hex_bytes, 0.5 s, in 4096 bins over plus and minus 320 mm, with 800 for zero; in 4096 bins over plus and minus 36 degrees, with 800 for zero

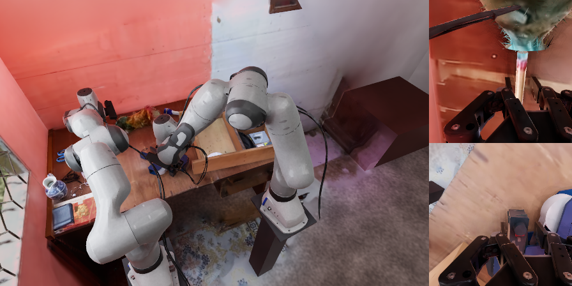R -210 1055 787, 0 100 0, -88 0 48, 44. L -644 1077 1067, -9 98 18, 45 20 -87, 32. Camera 1094, 0 74 67, 100 0 0

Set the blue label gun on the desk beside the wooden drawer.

8117F985E7F781A7E5F568CC8FC5E17A88C7AAD9F6
